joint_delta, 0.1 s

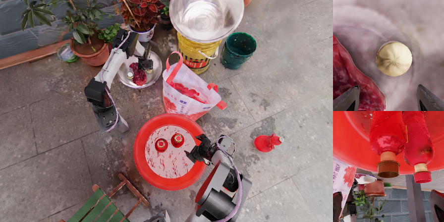R joints 29 147 79 -19 -39 95, 301 -25 287, -26 58 -77, -91 -41 0, 89. L joints 46 187 117 -8 0 -15, 328 642 68, 14 14 -98, 86 -50 5, 59. Camera 137 -59 1167, 14 28 -95, 89 -46 0

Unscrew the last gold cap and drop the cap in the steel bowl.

R500500500500500500501 L500384408531501500501
